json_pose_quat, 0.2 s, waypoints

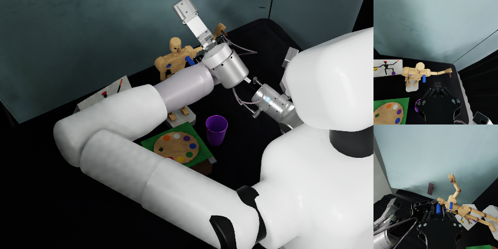R 479 -36 302, 89 38 23, 33 -22 -92, 28. L 504 -24 320, 77 -31 -56, -3 -89 45, 5. Camera -246 435 1118, 55 -29 -79, -46 -89 1
{"right": {"position": [0.479, -0.036, 0.302], "rotation": [0.574, -0.568, 0.251, -0.534], "gripper": 0.028}, "left": {"position": [0.504, -0.024, 0.320], "rotation": [0.215, 0.879, 0.084, 0.418], "gripper": 0.005}}

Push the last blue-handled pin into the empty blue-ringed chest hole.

{"right": {"position": [0.481, -0.034, 0.302], "rotation": [0.574, -0.570, 0.250, -0.532], "gripper": 0.029}, "left": {"gripper": 0.000}}
